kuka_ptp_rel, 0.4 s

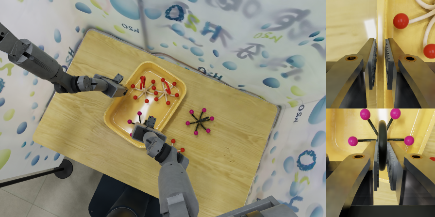R joints 27 114 113 82 57 10 -13, 339 67 166, 12 24 -96, 3 -97 -23, 8. L joints -18 75 63 -107 -32 18 -143, 465 236 71, 26 -5 -96, -19 -98 0, 9. Camera 316 -22 969, 15 6 -99, 39 -92 0

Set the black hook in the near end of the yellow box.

R: PTP_REL {A1 -0.05, A2 0.81, A3 -0.39, A4 0.46, A5 4.73, A6 -0.17, A7 -4.01}
R: GRIP(0.0)
L: GRIP(0.0)
